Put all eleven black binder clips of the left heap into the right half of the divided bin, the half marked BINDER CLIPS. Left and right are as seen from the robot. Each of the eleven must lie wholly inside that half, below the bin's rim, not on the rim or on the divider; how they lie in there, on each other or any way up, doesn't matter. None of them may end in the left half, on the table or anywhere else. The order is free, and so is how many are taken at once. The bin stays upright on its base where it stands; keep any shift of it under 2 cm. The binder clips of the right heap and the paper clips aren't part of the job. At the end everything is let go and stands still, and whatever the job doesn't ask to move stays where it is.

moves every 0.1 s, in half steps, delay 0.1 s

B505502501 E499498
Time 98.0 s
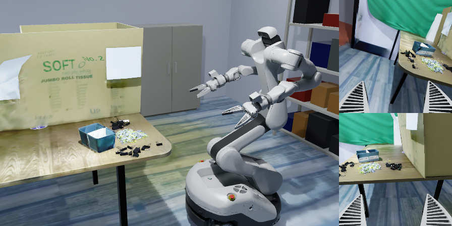C520 R545665792411535470468499595119e706624822 L584668668412538471459469586119e734624734 E500530

B509504504
B514506505
B518508506
B520509507
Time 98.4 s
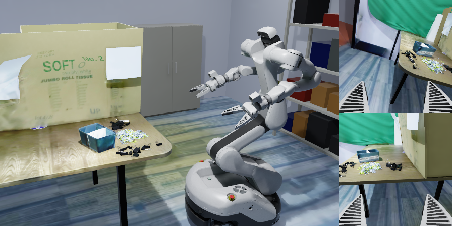C520 R544665791411535470467499595119e705624822 L584668667412538471458469586119e733624734 E500530

B521509507
B521509507
B521509507
B521509507
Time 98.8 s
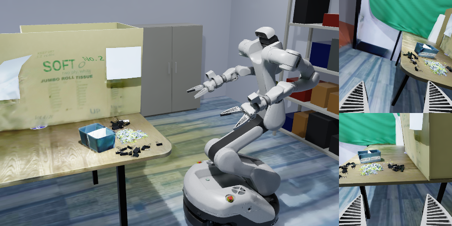C520 R539665787412535469466499594119e700624820 L581668664412538470457469585119e730624732 E500530

B521510507
B521510507
B521510507
B521510507
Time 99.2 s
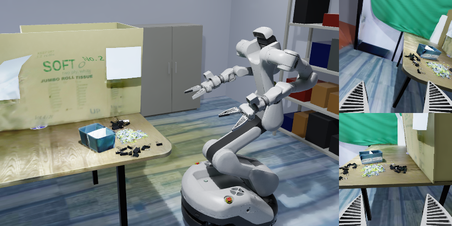C520 R535665783412535467465499594119e695624818 L578668660413537468456469584119e726624731 E500530

B521510507
B521509507
B521509507
B521509507
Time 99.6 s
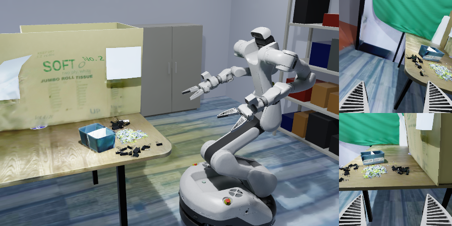C520 R530665778413535466463499593119e690624816 L576668656413537467455469584119e723624729 E500530

B521509507
B521510507
B521510507
B521510507
